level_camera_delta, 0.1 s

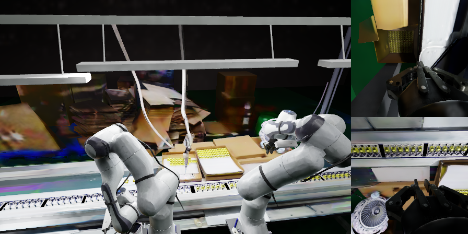R 640 760 1138, -4 97 25, -99 0 -12, 24. L -294 1111 789, 0 100 0, -12 0 99, 3. Camera 1124, 0 40 92, 100 0 0

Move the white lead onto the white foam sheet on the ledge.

R500500500500500500499 L497477497500500499497
